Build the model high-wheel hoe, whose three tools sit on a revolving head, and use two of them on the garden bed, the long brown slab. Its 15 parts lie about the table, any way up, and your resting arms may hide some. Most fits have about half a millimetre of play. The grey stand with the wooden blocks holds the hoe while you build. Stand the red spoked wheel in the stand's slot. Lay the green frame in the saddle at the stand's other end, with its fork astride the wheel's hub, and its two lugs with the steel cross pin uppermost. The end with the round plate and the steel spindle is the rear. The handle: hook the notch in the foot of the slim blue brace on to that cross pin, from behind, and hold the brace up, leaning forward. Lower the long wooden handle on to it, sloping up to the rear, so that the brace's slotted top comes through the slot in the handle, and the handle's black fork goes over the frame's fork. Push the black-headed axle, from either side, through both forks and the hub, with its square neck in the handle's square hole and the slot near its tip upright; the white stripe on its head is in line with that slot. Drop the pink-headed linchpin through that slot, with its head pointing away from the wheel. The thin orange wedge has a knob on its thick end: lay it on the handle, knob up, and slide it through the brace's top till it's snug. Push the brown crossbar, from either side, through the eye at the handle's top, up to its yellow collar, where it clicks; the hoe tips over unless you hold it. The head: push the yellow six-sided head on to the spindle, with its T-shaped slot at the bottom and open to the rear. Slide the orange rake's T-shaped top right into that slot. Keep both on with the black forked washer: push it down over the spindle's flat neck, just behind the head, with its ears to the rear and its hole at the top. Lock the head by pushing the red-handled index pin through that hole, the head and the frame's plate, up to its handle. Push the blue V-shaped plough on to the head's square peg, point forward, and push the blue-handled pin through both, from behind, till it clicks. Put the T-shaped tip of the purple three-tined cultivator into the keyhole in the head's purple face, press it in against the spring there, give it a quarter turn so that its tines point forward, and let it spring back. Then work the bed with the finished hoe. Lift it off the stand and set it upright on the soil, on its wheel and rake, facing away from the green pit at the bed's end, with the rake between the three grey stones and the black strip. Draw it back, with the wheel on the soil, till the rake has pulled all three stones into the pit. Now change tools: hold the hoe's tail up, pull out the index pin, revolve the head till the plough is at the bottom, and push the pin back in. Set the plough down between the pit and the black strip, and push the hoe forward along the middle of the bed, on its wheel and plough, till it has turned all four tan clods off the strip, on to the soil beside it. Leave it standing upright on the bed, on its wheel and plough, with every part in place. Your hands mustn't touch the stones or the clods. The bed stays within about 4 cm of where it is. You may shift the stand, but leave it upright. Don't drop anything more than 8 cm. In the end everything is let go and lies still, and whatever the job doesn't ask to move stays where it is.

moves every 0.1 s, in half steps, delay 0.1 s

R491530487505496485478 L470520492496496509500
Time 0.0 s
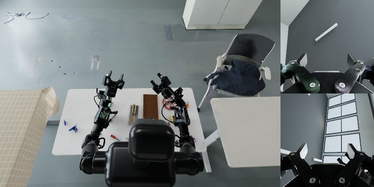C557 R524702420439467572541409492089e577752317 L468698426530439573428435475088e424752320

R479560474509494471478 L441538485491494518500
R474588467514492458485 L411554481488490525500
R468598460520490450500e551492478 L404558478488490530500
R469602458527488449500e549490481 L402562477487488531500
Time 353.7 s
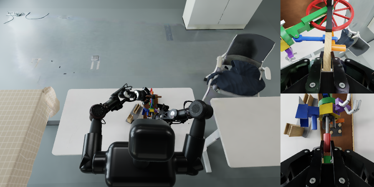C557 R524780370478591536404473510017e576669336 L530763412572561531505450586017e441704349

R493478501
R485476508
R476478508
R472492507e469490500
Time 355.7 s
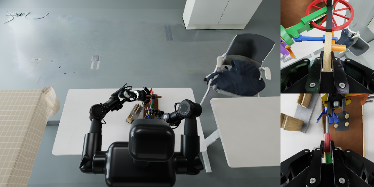C557 R518791367478591536404473509017e566677341 L530763412572561531505450586017e441704349

R523510498
R491486505
R459464511e489486495
R461446517e499472488
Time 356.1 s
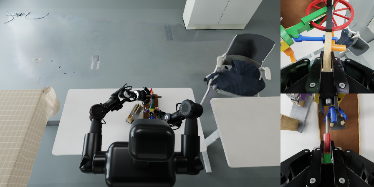C557 R519791366479591535404474510017e568677341 L530763412572561531505450586017e441704349

R486440515
R513444515
R528452511
R530474508
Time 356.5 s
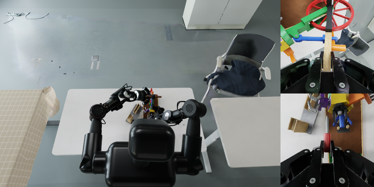C557 R518781368478591535404473509017e570671338 L530763412572561531505450586017e441704349

R519492507
R514500502
R514500502e503492495
R514500502e503492495
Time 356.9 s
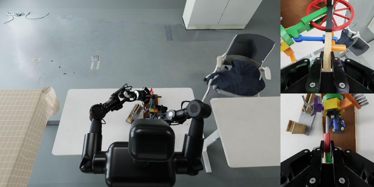C557 R522779369478591536404473509017e574668336 L530763412572561531505450586017e441704349

R513498504
R507498503
R501496503
R499496502
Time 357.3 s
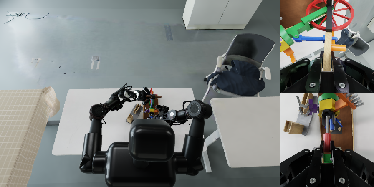C557 R524779369478591536404473510017e574668335 L530763412572561531505450586017e441704349

R499496502
R498496504
R498496504
R498496504
R500496504
R500496504
R498496504
R498496504
R498496504
R498496504
R498496504
R498498504
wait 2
R500498504
R503498508
R502500505
hold
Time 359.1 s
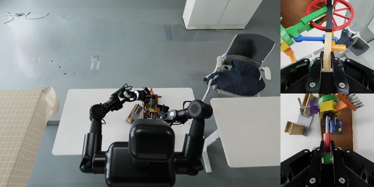C557 R524779370478591536404473509017e575668335 L530763412572561531505450586017e441704349

R500500504
R501502507
R501504507
R501504507
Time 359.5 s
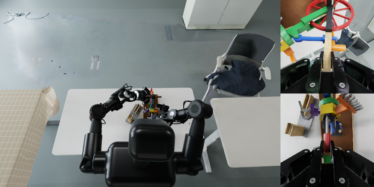C557 R524779371478590537404473509017e575668335 L530763412572561531505450586017e441704349

R501504507
R501504507
R501504507
R501504507
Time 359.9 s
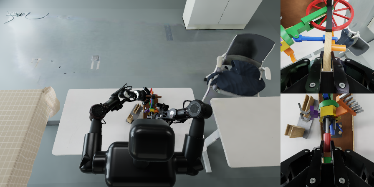C557 R524779373478591536404473509017e574668336 L530763412572561531505450586017e441704349

R500502504
R502502501
hold
hold
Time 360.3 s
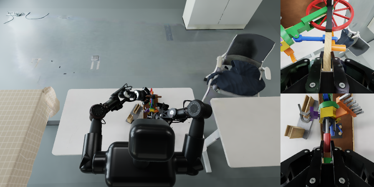C557 R524779373478591536404473509017e574669336 L530763412572561531505450586017e441704349

R501504512
R502506523
R502506528
R500504522
R500504518
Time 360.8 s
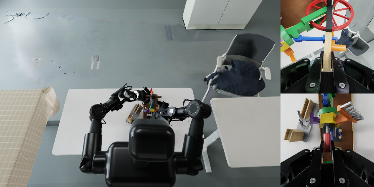C557 R524780377478591536404473509017e574670337 L530763412572561531505450586017e441704349

R502502510
R502502510
R500502513
R501504516
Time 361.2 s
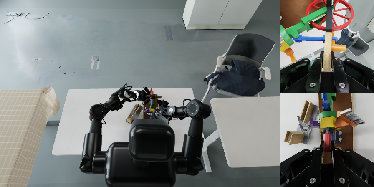C557 R524781380478591536404473509017e574671337 L530763412572561531505450586017e441704349

R502504514
R500502509
R500502504
R501500503
